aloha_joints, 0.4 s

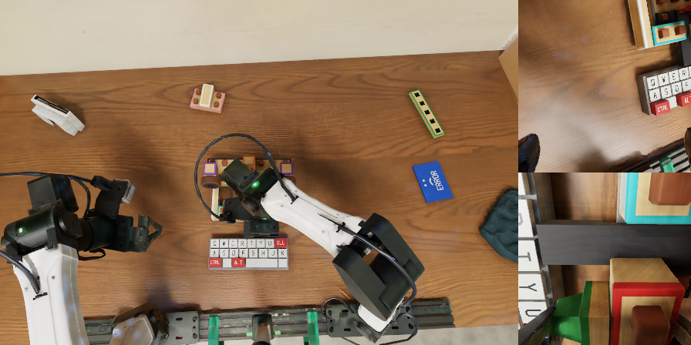R joints 44 107 73 -56 0 -43, 244 -15 64, 0 1 -100, 100 -5 0, 63. L joints 19 66 63 -78 26 29, 207 250 201, 27 -35 -90, -22 -93 30, 92. Camera 48 -5 911, 35 0 -94, -4 -100 -1
[0.333, 1.151, 1.104, -1.368, 0.448, 0.514, 0.99, 0.775, 1.861, 1.283, -0.969, -0.005, -0.751, 0.68]

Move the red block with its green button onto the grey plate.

[0.333, 1.151, 1.104, -1.368, 0.448, 0.514, 0.99, 0.737, 1.857, 1.290, -0.976, -0.002, -0.786, 0.25]
